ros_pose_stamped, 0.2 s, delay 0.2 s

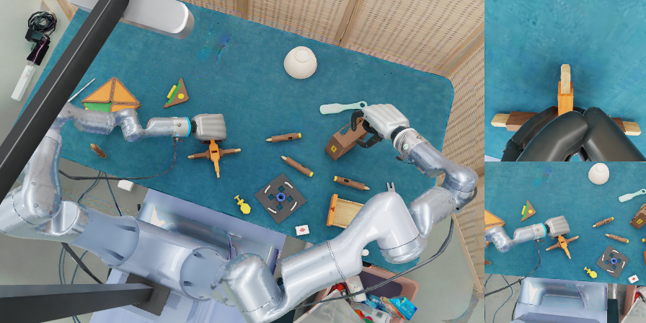R 449 -347 291, -34 53 -78, 85 53 -1, 25, tips -21 91 116, -41 111 144, -39 76 93, -50 75 74, -64 75 60. L 391 48 23, -25 -9 -97, 50 -86 -5, 11, tips 9 97 114, 33 105 145, 30 72 85, 43 79 70, 57 75 56. Camera 7 -193 1224, 28 10 -95, 34 -94 0
right_pose: {position: {x: 0.4488, y: -0.3474, z: 0.2913}, orientation: {x: -0.459, y: -0.824, z: -0.157, w: 0.293}}
right_gripper: {position: 0.0251}
right_thumb: {thumb_x: -0.0206, thumb_y: 0.0906, thumb_z: 0.1163}
right_index: {index_x: -0.0409, index_y: 0.1108, index_z: 0.1444}
right_middle: {middle_x: -0.0390, middle_y: 0.0758, middle_z: 0.0925}
right_ring: {ring_x: -0.0504, ring_y: 0.0753, ring_z: 0.0737}
right_little: {little_x: -0.0641, little_y: 0.0749, little_z: 0.0596}
left_pose: {position: {x: 0.3909, y: 0.0478, z: 0.0226}, orientation: {x: 0.956, y: 0.263, z: -0.131, w: 0.009}}
left_gripper: {position: 0.0110}
left_thumb: {thumb_x: 0.0088, thumb_y: 0.0971, thumb_z: 0.1137}
left_index: {index_x: 0.0331, index_y: 0.1051, index_z: 0.1448}
left_middle: {middle_x: 0.0297, middle_y: 0.0716, middle_z: 0.0852}
left_ring: {ring_x: 0.0425, ring_y: 0.0785, ring_z: 0.0698}
left_little: {little_x: 0.0565, little_y: 0.0749, little_z: 0.0563}

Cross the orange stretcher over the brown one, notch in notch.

right_pose: {position: {x: 0.4489, y: -0.3473, z: 0.2914}, orientation: {x: -0.459, y: -0.824, z: -0.157, w: 0.293}}
right_gripper: {position: 0.0291}
right_thumb: {thumb_x: -0.0204, thumb_y: 0.0908, thumb_z: 0.1158}
right_index: {index_x: -0.0408, index_y: 0.1101, index_z: 0.1442}
left_pose: {position: {x: 0.3926, y: 0.0492, z: 0.0218}, orientation: {x: 0.957, y: 0.262, z: -0.127, w: 0.009}}
left_gripper: {position: 0.0000}
left_thumb: {thumb_x: 0.0089, thumb_y: 0.0970, thumb_z: 0.1140}
left_index: {index_x: 0.0331, index_y: 0.1048, index_z: 0.1446}
